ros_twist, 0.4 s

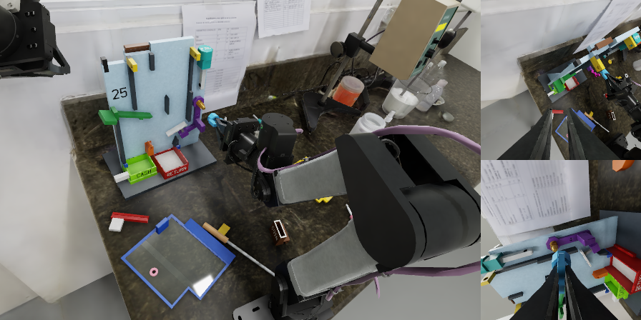R 389 -230 171, 96 19 -20, -24 16 -96, 6. L 384 57 341, 46 -43 -78, -32 -90 30, 17. Camera -34 6 597, 54 -41 -74, -41 -89 20

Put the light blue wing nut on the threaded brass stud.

right_twist: {linear: {x: 0.028, y: 0.009, z: -0.023}, angular: {x: 0.00, y: 0.05, z: 0.02}}
right_gripper: {position: 0.000}
left_twist: {linear: {x: 0.000, y: 0.000, z: 0.000}, angular: {x: 0.00, y: 0.00, z: 0.00}}
left_gripper: {position: 0.016}
